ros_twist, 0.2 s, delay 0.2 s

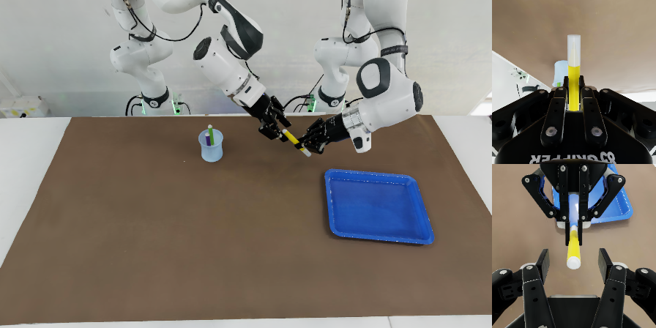R 460 114 244, 18 69 -71, 97 -26 -1, 60. L 472 160 202, -19 -69 -70, 97 -26 0, 15. Camera 1050 -31 878, -59 2 -80, 3 100 1

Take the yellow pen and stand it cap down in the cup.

right_twist: {linear: {x: 0.000, y: 0.000, z: 0.000}, angular: {x: 0.00, y: 0.00, z: 0.00}}
right_gripper: {position: 0.020}
left_twist: {linear: {x: -0.003, y: -0.001, z: 0.001}, angular: {x: 0.00, y: 0.00, z: 0.00}}
left_gripper: {position: 0.000}
